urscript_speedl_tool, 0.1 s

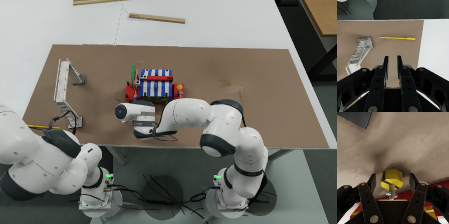R -107 1111 560, 27 87 41, -83 0 55, 64. L -704 725 427, 0 100 0, -100 0 3, 17. Camera 1126, 2 89 46, 100 -2 0

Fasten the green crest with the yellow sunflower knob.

speedl(in_tool([0.000, 0.000, 0.000, 0.00, 0.00, 0.00]), a=5) # right
rq_move(68) # right
speedl(in_tool([0.000, 0.000, 0.000, 0.00, 0.00, 0.00]), a=5) # left
rq_move(205) # left
